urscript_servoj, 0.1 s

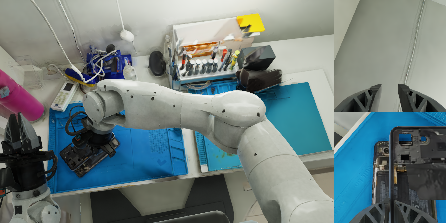R joints -30 -88 3 -69 7 26 62, 307 186 47, -26 39 -89, 84 54 -1, 4. L joints 131 -79 -105 -117 -44 -34 -25, 345 295 292, 88 -4 47, -18 -95 25, 17. Camera 99 -12 834, 36 -6 -93, -16 -99 0
servoj([-0.5205, -1.5388, 0.0481, -1.2051, 0.1279, 0.4458, 1.0794]) # right
rq_move(243) # right
servoj([2.2785, -1.3711, -1.8300, -2.0436, -0.7631, -0.5941, -0.4342]) # left
rq_move(201) # left

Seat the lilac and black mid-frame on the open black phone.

servoj([-0.5212, -1.5555, 0.0377, -1.1835, 0.1199, 0.4378, 1.0774]) # right
rq_move(255) # right
servoj([2.2835, -1.3694, -1.8357, -2.0429, -0.7682, -0.5904, -0.4367]) # left
rq_move(198) # left
